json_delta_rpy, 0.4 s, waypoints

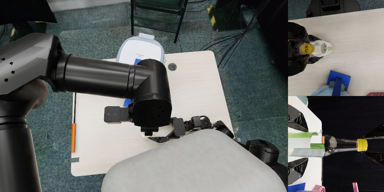R 262 2 73, 0 100 -1, 100 0 0, 61. L 263 6 213, 1 0 -100, 100 -10 0, 27. Camera 153 33 914, 31 -3 -95, -9 -100 0

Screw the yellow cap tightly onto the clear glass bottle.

{"right": {"position": {"x": -1.1, "y": 0.5, "z": -0.3}, "rotation": {"roll": 0.0, "pitch": 0.0, "yaw": 0.2}, "grip": 0.22}, "left": {"position": {"x": 0.5, "y": -0.2, "z": -0.1}, "rotation": {"roll": 0.2, "pitch": 0.7, "yaw": -9.0}, "grip": 0.00}}
